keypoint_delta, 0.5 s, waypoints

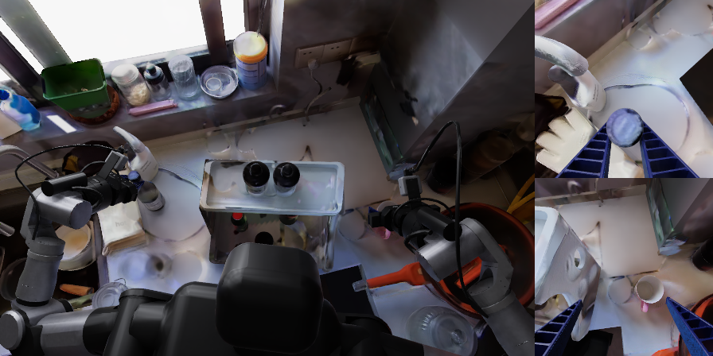R 332 900 285, -10 79 60, 99 1 14, 103. L -365 1005 396, 33 75 57, 87 0 -50, 32. Camera 1215, 1 93 37, 100 -2 0

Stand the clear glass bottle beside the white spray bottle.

R499503497488487503488506498 L500500500534499482468499521
